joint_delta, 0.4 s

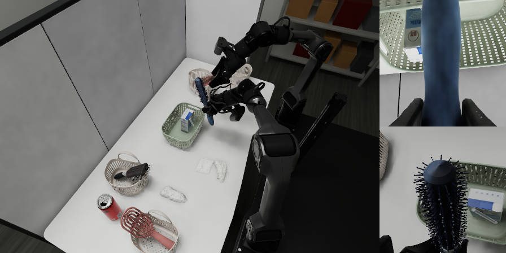R joints 46 86 -95 -16 64 35, 321 -73 350, 60 28 -75, 22 -96 -18, 78. L joints -60 109 -91 43 58 109, 327 -39 217, 66 -6 -75, 13 99 4, 23. Camera 137 558 897, 25 -56 -79, -91 -41 0

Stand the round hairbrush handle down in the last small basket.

R499501493500498499499 L506517484510486506477
